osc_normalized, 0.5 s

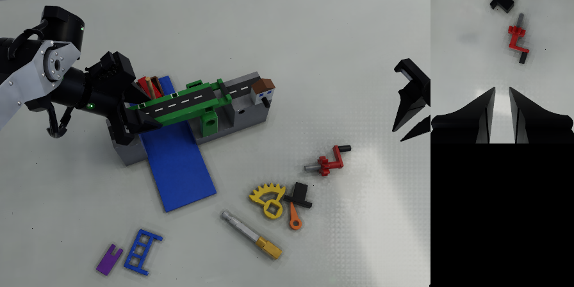R 291 -369 124, -13 25 -96, 98 19 -9, 19. L 430 46 113, 1 -64 -76, 98 16 -11, 54. Camera 109 2 636, 41 -9 -91, -22 -98 0

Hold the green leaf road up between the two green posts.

[0.000, 0.000, 0.000, 0.000, 0.000, 0.000, 0.54, -0.006, -0.001, -0.078, 0.016, -0.160, 0.003, 0.69]
